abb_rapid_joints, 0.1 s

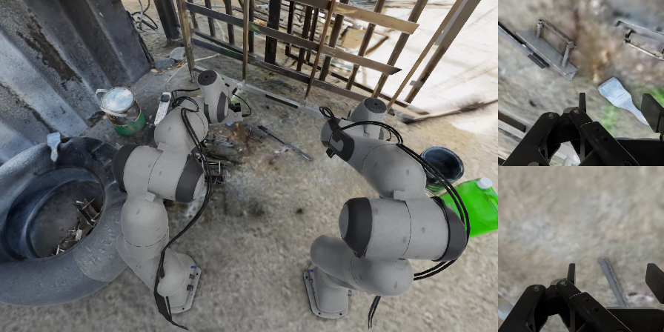R joints -24 -11 16 -143 9 138 -44, 467 -355 206, 9 5 -99, -47 88 0, 73. L joints -38 20 23 -111 -19 145 -10, 657 118 195, 26 -12 -96, -9 98 -15, 60. Camera -115 -15 1190, 46 3 -89, 3 -100 -2
T_ROB_R: MoveAbsJ [-23.8,-11.1,16.3,-143.5,9.2,138.0,-43.5], vmax, fine, tool0;
T_ROB_R: g_MoveTo 72.9;
T_ROB_L: MoveAbsJ [-37.8,20.3,23.3,-111.4,-19.5,145.5,-9.8], vmax, fine, tool0;
T_ROB_L: g_MoveTo 60.3;

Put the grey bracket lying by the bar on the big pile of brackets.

T_ROB_R: MoveAbsJ [-26.0,-23.7,13.5,-149.3,10.5,132.0,-39.6], vmax, fine, tool0;
T_ROB_R: g_MoveTo 82.0;
T_ROB_L: MoveAbsJ [-41.2,32.5,25.7,-96.8,-18.7,136.2,-32.7], vmax, fine, tool0;
T_ROB_L: g_MoveTo 51.8;
